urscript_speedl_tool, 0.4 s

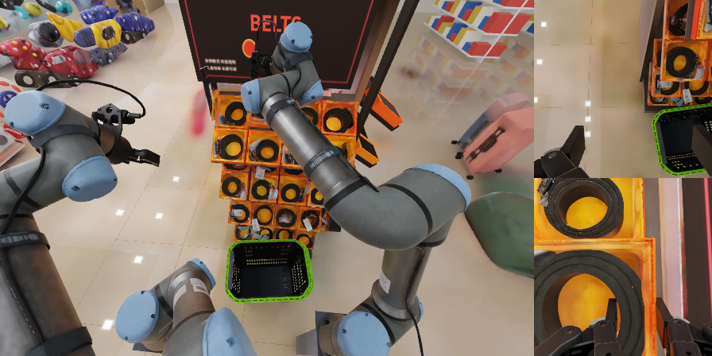R 0 418 783, -27 78 56, 7 -56 82, 33. L -374 471 449, 3 88 48, 100 2 -9, 88. Camera 1777, 1 77 64, 100 -1 0

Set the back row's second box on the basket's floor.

speedl(in_tool([0.002, -0.004, 0.000, 0.01, 0.00, -0.01]), a=5) # right
rq_move(254) # right
speedl(in_tool([0.000, 0.000, 0.000, 0.00, 0.00, 0.00]), a=5) # left
rq_move(0) # left
